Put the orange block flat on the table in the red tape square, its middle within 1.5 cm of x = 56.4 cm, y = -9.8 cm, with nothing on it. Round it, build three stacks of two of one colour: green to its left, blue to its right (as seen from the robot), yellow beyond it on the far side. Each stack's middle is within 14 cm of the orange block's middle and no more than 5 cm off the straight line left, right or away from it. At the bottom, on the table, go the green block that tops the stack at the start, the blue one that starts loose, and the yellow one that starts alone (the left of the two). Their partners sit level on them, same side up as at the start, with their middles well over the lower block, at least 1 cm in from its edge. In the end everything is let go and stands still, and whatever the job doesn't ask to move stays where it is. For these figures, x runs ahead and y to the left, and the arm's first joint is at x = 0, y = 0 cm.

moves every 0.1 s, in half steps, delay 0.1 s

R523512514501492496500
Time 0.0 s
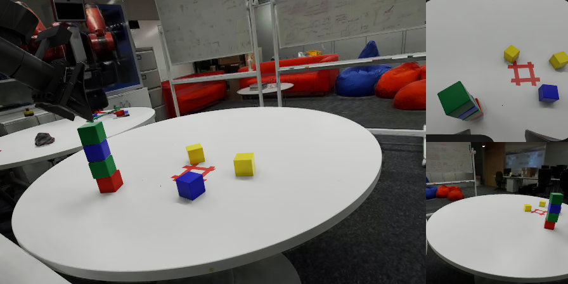C519 R417525396540567563583502445075

R546524529504486493500
R549530534504484493500
R556546539503478495500
R554554545503472495500
R560556549505470495500
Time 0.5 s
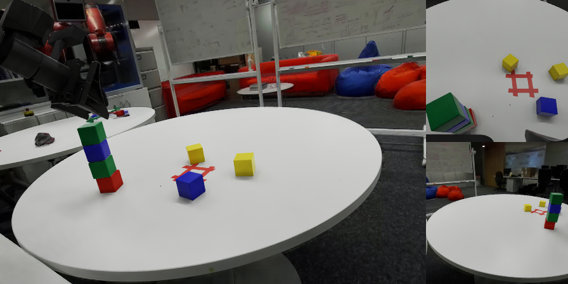C519 R427527401538562568587500451075

R561558551509466496500
R561556553512464495500
R558552554512462495500
R558550556514462495500
R559544559516460494500
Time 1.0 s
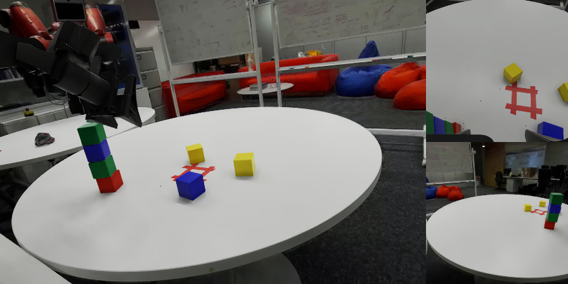C519 R440539409527559576594502466075

R561532559519462492500
R563528558521462491500
R561530559520460493500
R558536556518462494500
R556542554518462496500
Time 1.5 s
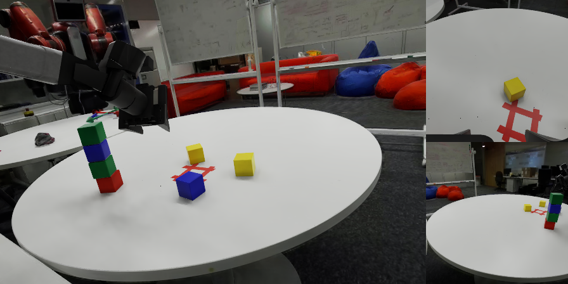C519 R455546419512550586599502485075

R550546552517462498500
R549548550516462500500
R546554551515464500500
R541558550514466502500
R532560544511468505500
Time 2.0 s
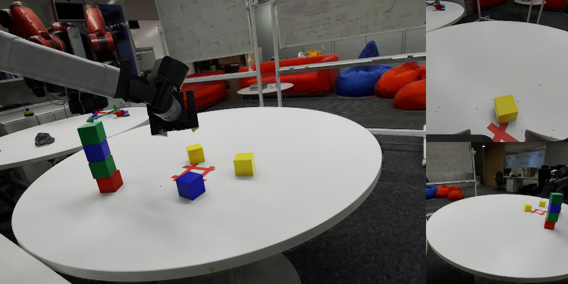C519 R468553430496539592600499504075

R514554526506476508500
R505554520502480509500
R498552516501484511500
R501550519499486510500
R498554516499488510500
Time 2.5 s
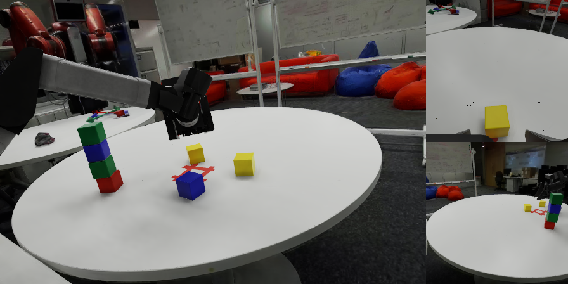C519 R474557437487534593599497515074

R495554513497490512500
R492552508497490512500
R492548508497492510500
R492548506497492510500
R494548507497492510500
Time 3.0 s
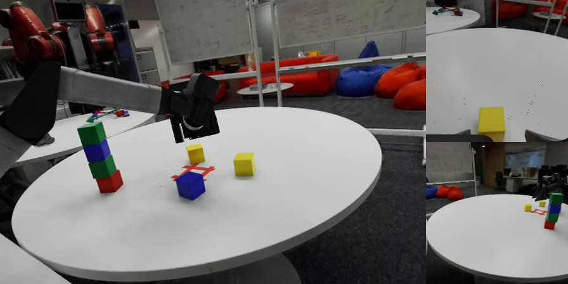C519 R475561439483533593598498518074

R494546507497494510500
R491544502496494509500
R488540499495496511500
R488536499496496509500
R488536499496496509500
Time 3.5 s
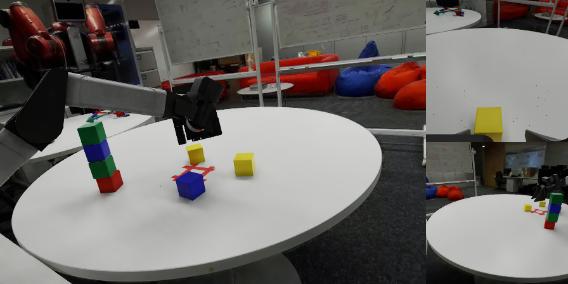C519 R476562441482532593598498520074

R486536498496496509500
R488536499496496509500
R486538498496496509500
R486538498496496509500
R486538498496496509500
R486538496496496509500
R486538496496496509500
R488536497496496509500
R488532497496498509500
R490530497496498507500
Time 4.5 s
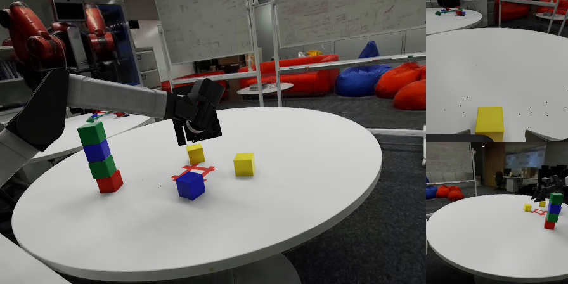C519 R476563441481532593598499520074

R490526497496498507500
R490526497496498507500
R490526497496498507500
R490526497496498507500
R492526498496498507500
R492524498497498505500
R494518500
R496508501
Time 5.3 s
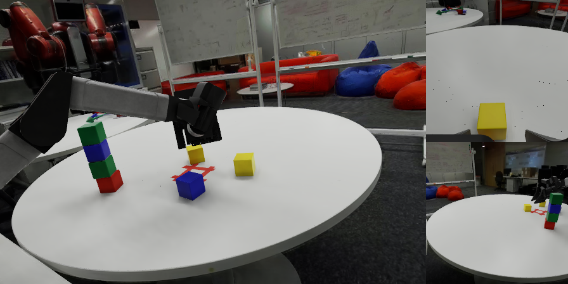C519 R475566440480533592598502521074

R498504501
R498504501
R498504501
R485518517500494500500
R473532530499492502500
R474530528499492502500
R477536531
R488530532
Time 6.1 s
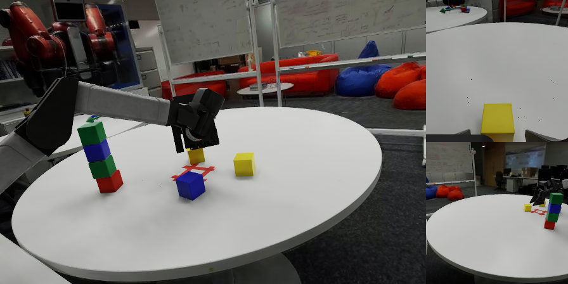C519 R470571444475534591597504525074

R498524531
R505518528
R506514526
R506510524503504497500
R507508520501504496500
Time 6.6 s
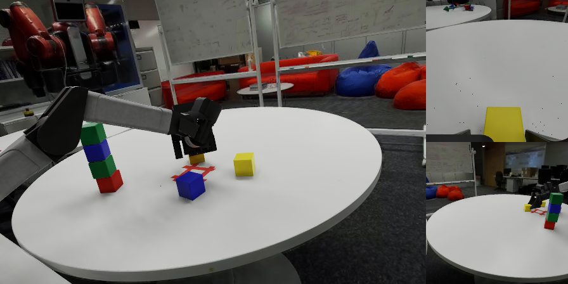C519 R468576448473533590596504527074

R509508519501506496500
R510510517501506496500
R510514517499506498500
R509512515499506498500
R510510511499506498500
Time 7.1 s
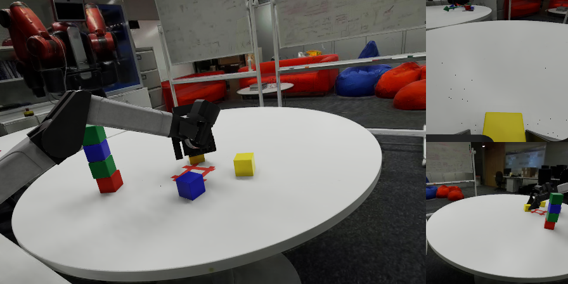C519 R468577451474533591596503527074

R507506504498506499500
R510504503499506498500
R510502503501506498500
R510504503
R510504503
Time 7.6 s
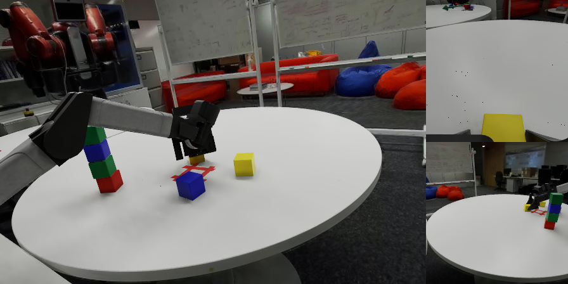C519 R468578452474533591596502527074

R508506500
R506508500498506501500
R506508500
R506508500
R506508500
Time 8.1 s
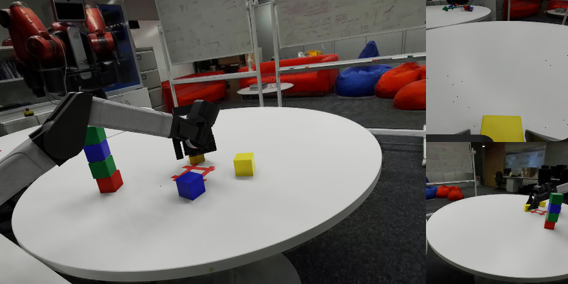C519 R469577452474532591596502527074

R506508500
R506508500
R506508500
R504508499
R504508499
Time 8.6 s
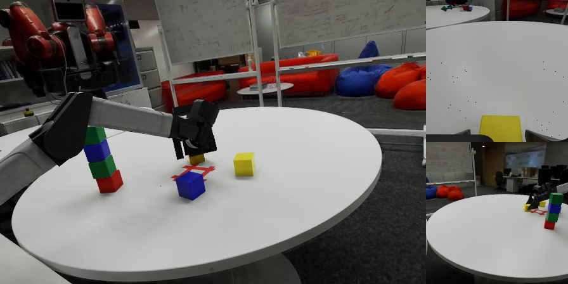C519 R469577452475533591597502526074

R504508499
R504508499
R504508499
R504508499
R504508499
R502508499
R502508499
R501506498
R501504498
R501504498
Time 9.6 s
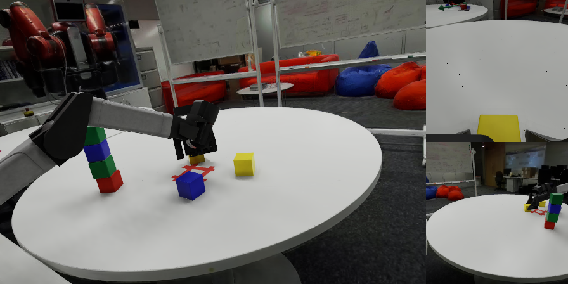C519 R469578452476533591597502524074

R499504498498500499460
R499504498498500499460
R499504498498500499460
R499504498498500499460
R499506498498500501460
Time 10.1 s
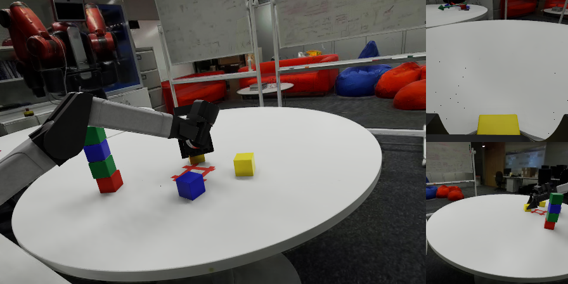C519 R470578452477533591597502524047

R499504498499500502460
R495490495
R492476492
R487454488
R483434485
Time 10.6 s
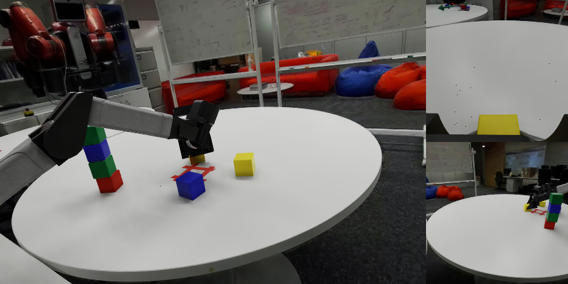C519 R469578452477533591597501524047

R485434488
R492436492
R497438497
R500438500503498495490
R502438501506498493490
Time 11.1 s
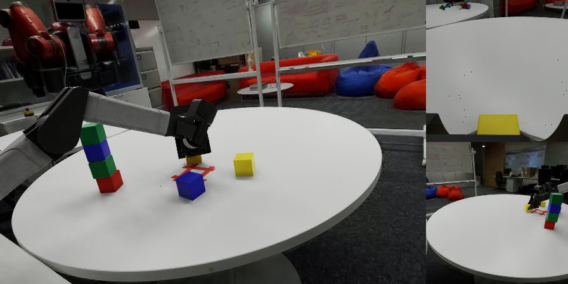C519 R467577450476535590597506524047

R501436502506500493490
R501436502506500493490
R501436502506498493490
R501438502506498493490
R501436502506498493490
R501436502506498493490
R501436502506498493490
R501436502506498493490
R501436502506498493490
R501436502506498493490
R505438505508498492490
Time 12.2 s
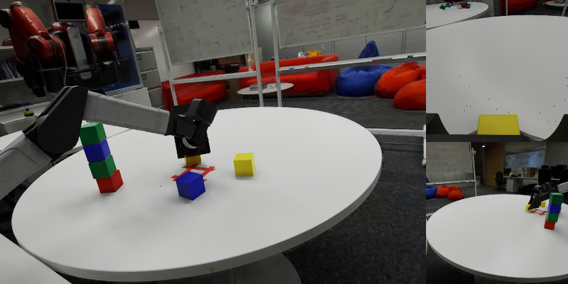C519 R466577449475536590597508524047

R507446506509500490490
R507462506508500492490
R505482505505500495490
R503498503
R501502502
